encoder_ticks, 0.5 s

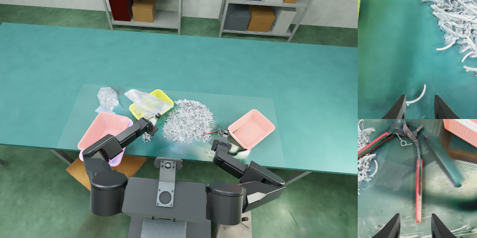R joints -29 46 63 -115 -55 -75 48, 395 -274 90, 52 -14 -84, -27 -96 0, 29. L joints 40 -31 -60 79 49 4 -62, 494 149 30, 29 -20 -94, -59 -81 -1, 26. Camera -134 -37 1229, 52 2 -85, 8 -100 2
1713,2567,2761,735,1419,1193,2598,29,2503,1700,1370,2950,2610,2094,1345,26

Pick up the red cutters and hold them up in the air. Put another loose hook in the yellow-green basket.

1777,2519,2706,868,1385,1292,2511,30,2502,1719,1363,2908,2605,2082,1365,26
